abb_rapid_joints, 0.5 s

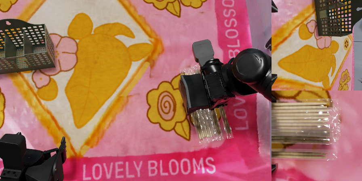R joints -75 -40 98 -77 -142 56 -60, 454 -216 -4, 2 -10 -99, 18 -98 10, 100. L joints 25 11 14 -160 32 83 8, 354 229 93, 78 -13 -61, -13 -99 3, 105. Camera 206 -1 952, 29 -1 -96, -3 -100 0
T_ROB_R: MoveAbsJ [-74.7,-40.1,97.5,-77.4,-142.1,55.9,-59.6], vmax, fine, tool0;
T_ROB_R: g_MoveTo 99.9;
T_ROB_L: MoveAbsJ [25.4,11.1,14.3,-159.7,31.8,83.3,7.9], vmax, fine, tool0;
T_ROB_L: g_MoveTo 104.6;

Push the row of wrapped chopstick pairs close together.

T_ROB_R: MoveAbsJ [-74.4,-42.0,94.8,-76.6,-141.7,59.2,-60.6], vmax, fine, tool0;
T_ROB_R: g_MoveTo 99.7;
